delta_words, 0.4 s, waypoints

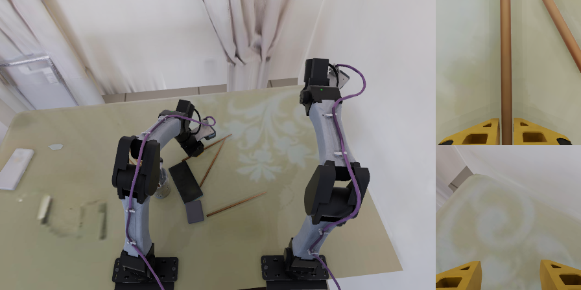R 319 677 572, 46 68 57, 68 13 -72, 35. L -99 896 507, 30 95 7, 54 -11 -84, 5. Camera 915, -2 86 51, 100 2 0

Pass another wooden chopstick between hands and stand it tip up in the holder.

R left 65 up 18 near 10 tipaway 2 ccw 8 tipleft 7 open 1 L up 60 away 15 tipaway 5 cw 1 tipright 7 close 5
